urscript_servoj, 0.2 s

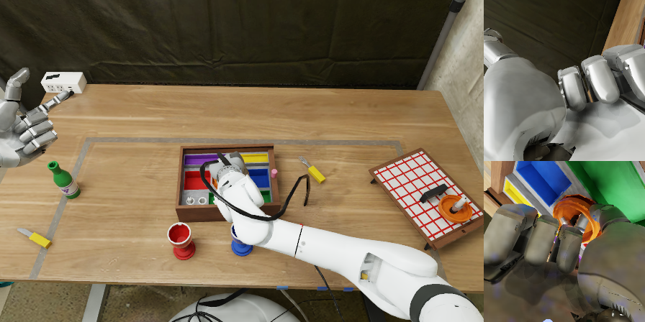R joints -16 -25 -77 -99 -70 -44 54, 554 24 48, 8 -25 -97, -100 0 -8, 3, tips -56 -159 221, -54 -169 222, -31 -147 129, -10 -149 125, 9 -156 118. L joints 80 59 -41 -114 -131 45 28, 525 339 442, 53 -75 40, 45 -15 -88, 95, tips -64 112 217, -67 226 217, -20 150 122, 1 151 118, 20 157 110. Camera 26 -13 889, 59 0 -80, -1 -100 0
servoj([-0.2860, -0.4288, -1.3493, -1.7229, -1.2136, -0.7756, 0.9401]) # right
rq_move(247) # right
set_thumb([-0.056, -0.159, 0.221]) # right
set_index([-0.054, -0.169, 0.222]) # right
set_middle([-0.031, -0.147, 0.129]) # right
set_ring([-0.010, -0.149, 0.125]) # right
set_little([0.009, -0.156, 0.118]) # right
servoj([1.4014, 1.0270, -0.7189, -1.9941, -2.2926, 0.7812, 0.4957]) # left
rq_move(0) # left
set_thumb([-0.064, 0.112, 0.217]) # left
set_index([-0.067, 0.226, 0.217]) # left
set_middle([-0.020, 0.150, 0.122]) # left
set_ring([0.001, 0.151, 0.118]) # left
set_little([0.020, 0.157, 0.110]) # left

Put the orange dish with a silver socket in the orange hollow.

servoj([-0.2881, -0.4272, -1.3494, -1.7247, -1.2116, -0.7732, 0.9393]) # right
rq_move(255) # right
set_thumb([-0.056, -0.159, 0.222]) # right
